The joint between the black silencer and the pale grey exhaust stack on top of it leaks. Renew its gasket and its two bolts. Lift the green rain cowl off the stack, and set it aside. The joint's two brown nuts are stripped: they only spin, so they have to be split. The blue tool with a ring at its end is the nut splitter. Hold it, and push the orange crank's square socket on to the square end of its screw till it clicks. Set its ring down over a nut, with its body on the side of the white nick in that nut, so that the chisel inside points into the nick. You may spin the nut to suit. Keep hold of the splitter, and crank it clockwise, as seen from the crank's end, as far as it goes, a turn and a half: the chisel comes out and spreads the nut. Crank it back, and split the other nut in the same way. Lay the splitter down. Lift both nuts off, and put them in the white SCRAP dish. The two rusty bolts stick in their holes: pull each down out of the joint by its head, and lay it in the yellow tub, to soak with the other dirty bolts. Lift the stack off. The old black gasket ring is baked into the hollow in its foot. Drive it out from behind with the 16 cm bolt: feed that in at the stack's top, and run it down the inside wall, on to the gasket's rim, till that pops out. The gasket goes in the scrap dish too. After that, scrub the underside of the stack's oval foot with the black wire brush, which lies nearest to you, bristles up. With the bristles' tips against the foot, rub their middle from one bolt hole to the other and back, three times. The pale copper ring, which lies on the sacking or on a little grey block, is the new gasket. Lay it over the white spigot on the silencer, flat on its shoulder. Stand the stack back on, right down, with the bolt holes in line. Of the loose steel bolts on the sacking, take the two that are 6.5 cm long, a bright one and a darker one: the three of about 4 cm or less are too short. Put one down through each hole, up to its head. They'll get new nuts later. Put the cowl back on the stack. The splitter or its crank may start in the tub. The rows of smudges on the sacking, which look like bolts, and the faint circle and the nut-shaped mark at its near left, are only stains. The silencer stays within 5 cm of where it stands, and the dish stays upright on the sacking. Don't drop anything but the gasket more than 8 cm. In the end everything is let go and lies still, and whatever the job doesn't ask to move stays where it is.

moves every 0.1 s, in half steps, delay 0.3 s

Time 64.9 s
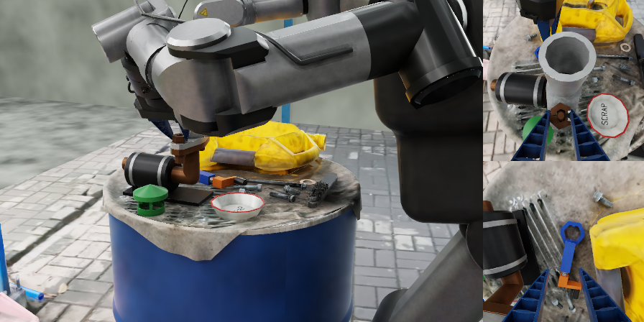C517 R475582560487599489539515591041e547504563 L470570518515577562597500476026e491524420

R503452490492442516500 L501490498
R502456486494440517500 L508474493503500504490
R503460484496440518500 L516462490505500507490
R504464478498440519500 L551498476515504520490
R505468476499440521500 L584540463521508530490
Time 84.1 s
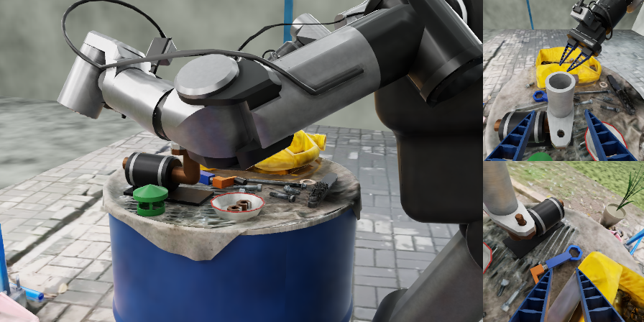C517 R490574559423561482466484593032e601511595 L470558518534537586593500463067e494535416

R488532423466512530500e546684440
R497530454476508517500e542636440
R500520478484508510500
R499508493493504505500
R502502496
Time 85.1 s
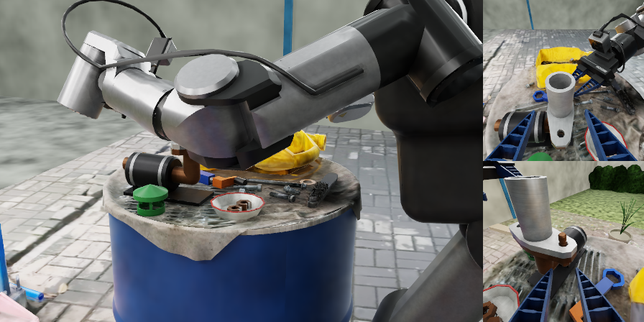C517 R486580541408532478477500597032e609548584 L470558518534537586593500463067e494535416

hold
R485506495
R470512492
R464512492
R467510491
R477506493e487530476
R487504496e496530476
R495502502496502498468
R497502501499502497468
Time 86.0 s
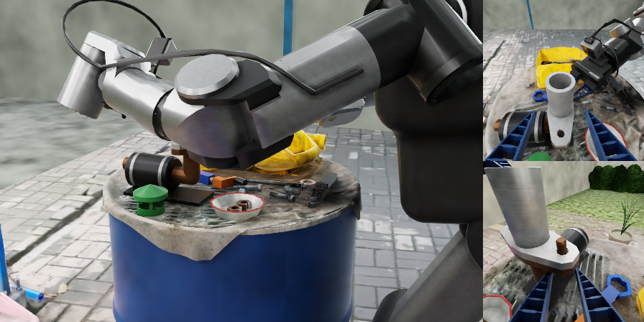C517 R479582539408532477476499597032e604551582 L470558518534537586593500463067e494535416

R497500501500500500481
R497500501500500500481
R499500502500500500481
R499504502
R499508502
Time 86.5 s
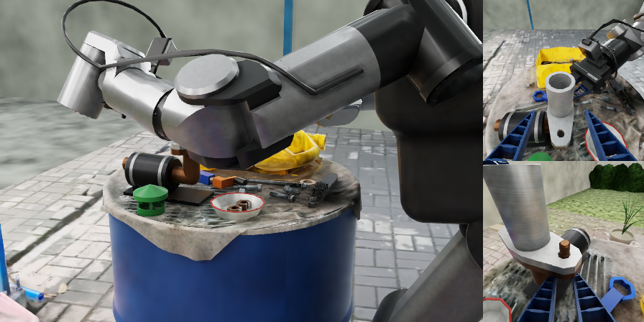C517 R478583539408532478476501597019e604554580 L470558518534537586593500463067e494535416

R499518502501500498490e504520482
R499526502502502496490e506524478
R505536503502502487490
R512544503504500478490
R527542509507500477490
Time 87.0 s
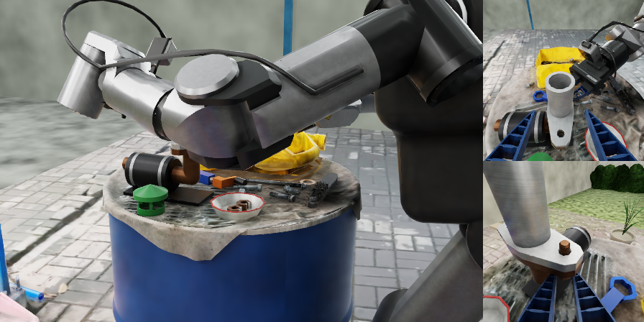C517 R478585539408533478476500597020e604555579 L470558518534537586593500463067e494535416

R540536513507500481490e515490510
R549510550509494467490e500422555
R548482585509490453490
R516462572514492476490
R515458565516490476490
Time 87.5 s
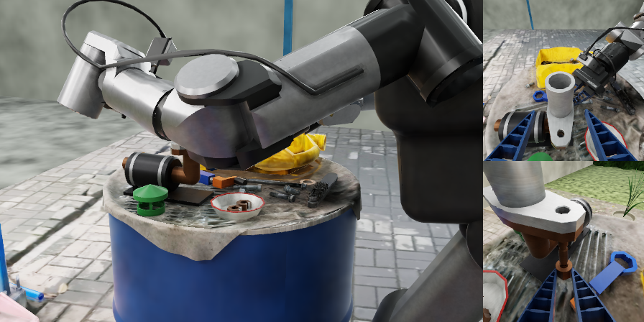C517 R488596543420556477475504597019e603548583 L470558518534537586593500463067e494535416

R521472543509490476490
R519444580517486470490
R544442588523474456490
R545420610531472455490
R543432596531470459490e445454494
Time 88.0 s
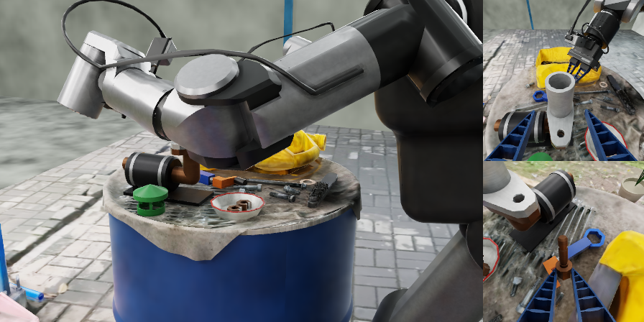C517 R496589559443578476464502593019e597523594 L470558518534537586593500463067e494535416

R545450586531468459490e442464488
R544480574531466459490
R539502572532466460490
R535544566535468459490
R532570568540470459490
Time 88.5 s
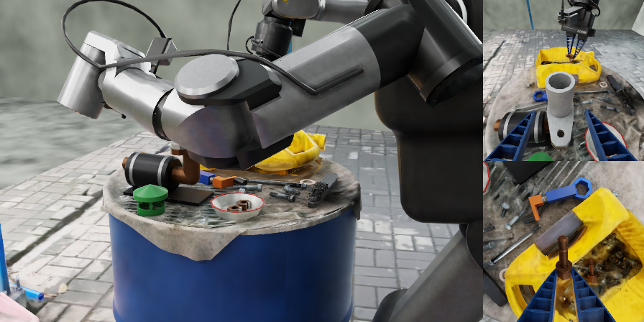C517 R510576584485599492437497578019e584511592 L470558518534537586593500463067e494535416

R523584549529478467490
R515584529519486478490
R507566512510494489490e471514482
R505548503e483500490
R499522506
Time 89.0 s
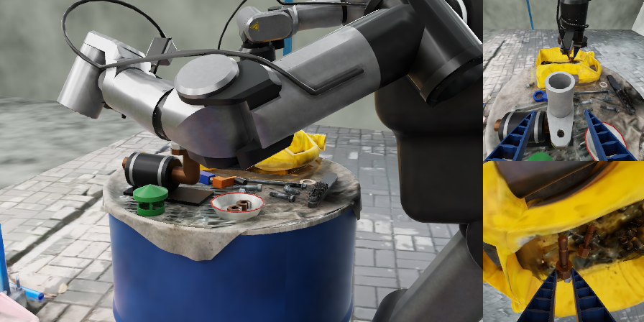C517 R517593598514597519421499561019e571509587 L470558518534537586593500463067e494535416

R499514502
R500508500
Re496490498
Re496488498
R498496504
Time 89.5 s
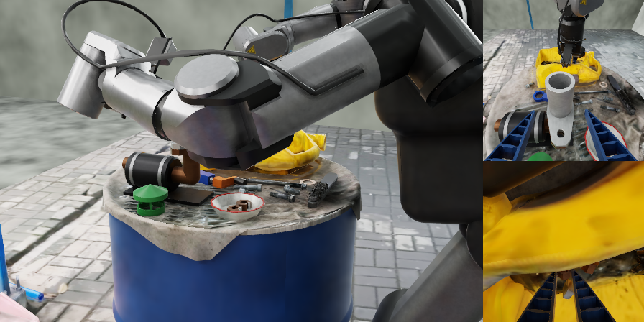C517 R518601598516597520420500560019e568511585 L470558518534537586593500463067e494535416

R497496501
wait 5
R500500500500500500514 L505508509
R500500500500500500511 L508514520
R500500500500500500509 L519528543
Re494482495 L525536559500500500500
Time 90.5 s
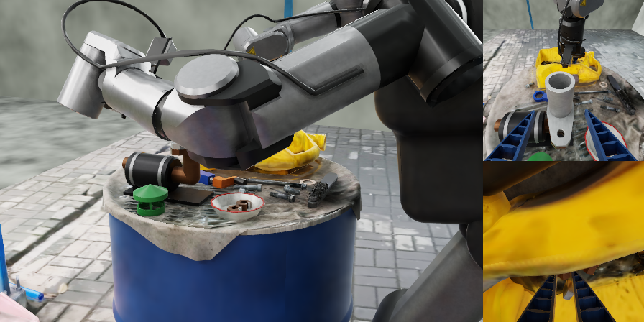C517 R518601599516597520420500560020e567510584 L470558519534537586593500464067e494536417

R500488500e494472495 L523526549
R498474504 L517514530
R496446498502494501500 L509506518
R500422496499490502500 L507506512
R495416482497466505500 L504502506500500500460
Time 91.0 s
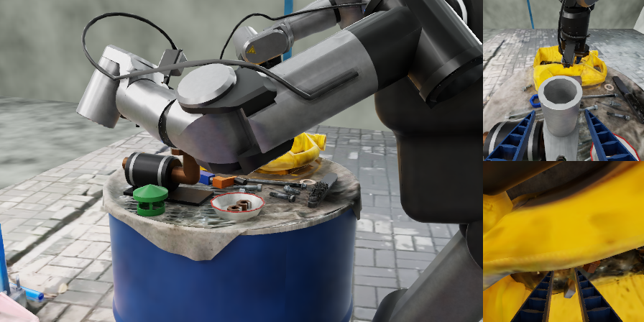C517 R518598598516597520420500560029e568505584 L474564529533537587593501464067e495539421

R497424470497444507500e546436515 L503502504500500500460
R505440458497436505500e548440512 L501502503500500500460
R511450459499436502500 L502502501500500500460
R516468452498436499500 L502502501500500500460
R519476447498436499500 L502502501500500500460
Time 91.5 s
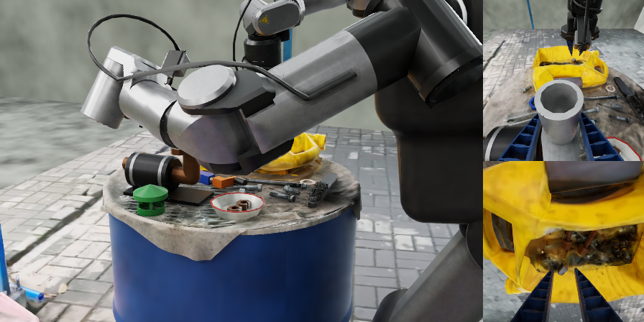C517 R518581593505597522404499529029e575495587 L475565530533537587593501464047e495539422

R524490441497436496500 L502496501
R525500439495436496500 L502490501
R527514435495438493500 L500474500
R526524432494438490500 L502460501
R526540428492438489500 L529466476510510511490
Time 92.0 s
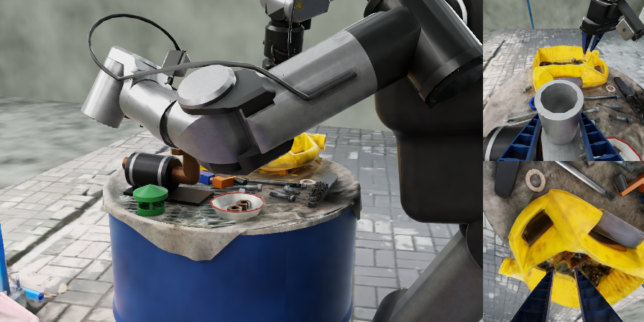C517 R524576579496598519405502470029e583489589 L475564530533538586593501464047e495539421

R526550424490438489500 L557478450517522524490
R523562420488438488500 L572526437512520517490
R519572418486440487500 L580556441506516510490
R515568432486450487500 L570588451497512496490
R511562445487460489500 L555600460491508487490e539552483
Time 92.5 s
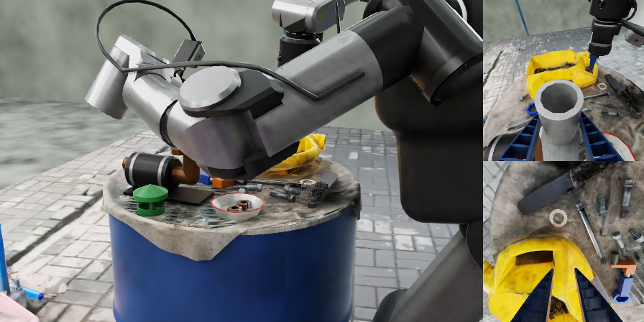C517 R529586560496599509437504422029e582492589 L485560522539535585588515454047e498541414

R506542465492476494500 L534592474488504483490e530546503
R506528478495486496500 L517576488491500482490
R503512490498494499500 L506550496493498488490
R502506496 L508532497495500491490
L504512500
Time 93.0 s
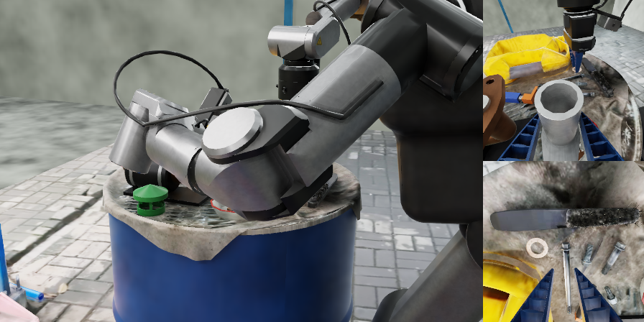C517 R531599547502600500465500406029e574499588 L496583513547538580585505448047e505550408

L504502502
L503496504
L503496504
L502496501
L502496501
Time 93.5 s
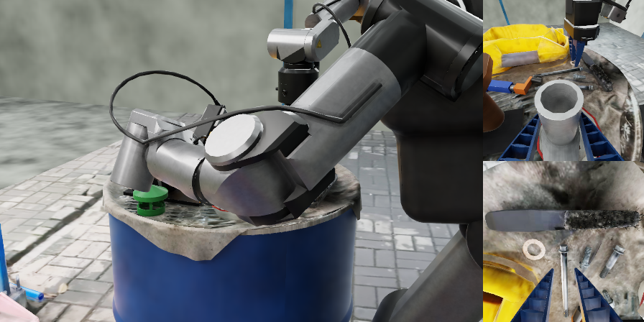C517 R531599547502600500466500406029e574500588 L497587513548538579585500448047e506552409

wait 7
R500506500500500500493
R500514500498500499493
R500526500
R499534502
R501530503
R501522503
R499512502
